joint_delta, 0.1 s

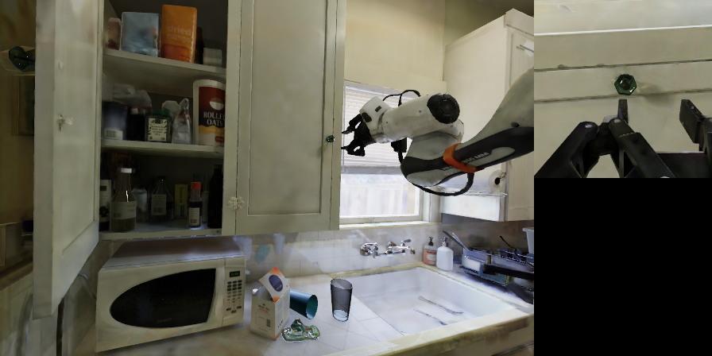R joints -34 -25 5 -122 -61 193 -25, 584 -165 879, 95 -31 -5, -3 7 -100, 53. Camera 87 496 743, 84 -55 -1, -55 -84 3

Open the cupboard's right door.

R497541496554488531479501
